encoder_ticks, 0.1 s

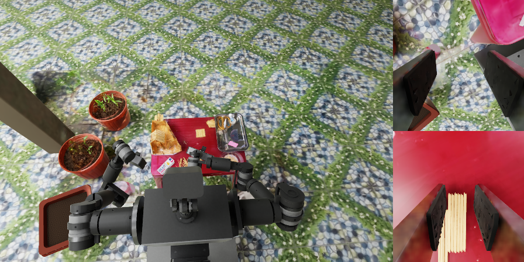R joints 146 -108 5 61 30 -94 -75, 431 -105 18, 37 -20 -91, -46 -89 1, 24. L joints -111 -89 128 -121 -17 132 -18, 357 300 102, 7 -4 -100, -50 -86 0, 44. Camera -115 -25 1266, 51 -3 -86, -6 -100 0
3707,823,2099,2739,2394,979,1197,24,782,1031,3503,672,1852,3548,1839,44

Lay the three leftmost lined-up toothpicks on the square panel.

3712,819,2103,2745,2396,965,1200,24,782,1031,3503,672,1852,3548,1839,44
